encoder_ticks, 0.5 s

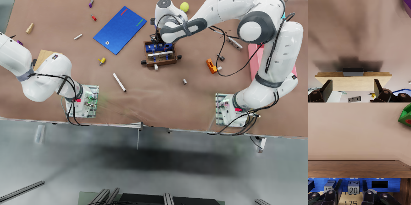R joints 32 37 23 -102 -19 136 53, 395 -5 52, -3 1 -100, 20 -98 -2, 35. L joints 62 35 6 -99 -14 89 -9, 224 920 86, -10 -70 -71, 99 -13 0, 73. Camera -246 9 1035, 22 1 -98, 6 -100 0
2409,2470,2304,888,1834,3591,2648,35,2758,2449,2120,923,1885,3061,1949,73

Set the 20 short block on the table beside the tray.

2408,2466,2306,884,1835,3588,2648,0,2758,2449,2120,923,1885,3061,1949,74
